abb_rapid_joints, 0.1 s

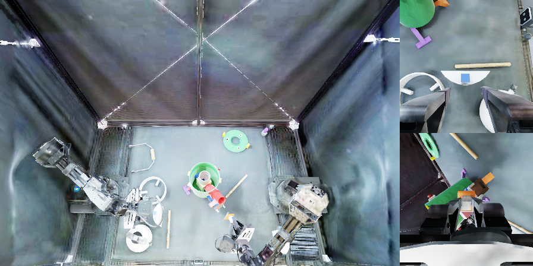R joints 51 18 12 -48 98 76, -143 -148 159, 81 29 -51, -59 38 -71, 14. L joints -37 -34 42 20 58 -43, -109 224 204, -2 -50 -87, -100 3 0, 38. Camera -248 10 1228, 45 -1 -89, 0 -100 1
T_ROB_R: MoveAbsJ [50.7,17.9,11.6,-48.3,97.5,76.0], vmax, fine, tool0;
T_ROB_R: g_MoveTo 14.2;
T_ROB_L: MoveAbsJ [-37.1,-34.3,42.5,19.8,58.0,-43.2], vmax, fine, tool0;
T_ROB_L: g_MoveTo 38.1;

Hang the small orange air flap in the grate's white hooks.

T_ROB_R: MoveAbsJ [51.6,19.6,17.5,-59.6,98.0,102.1], vmax, fine, tool0;
T_ROB_R: g_MoveTo 0.0;
T_ROB_L: g_MoveTo 38.5;
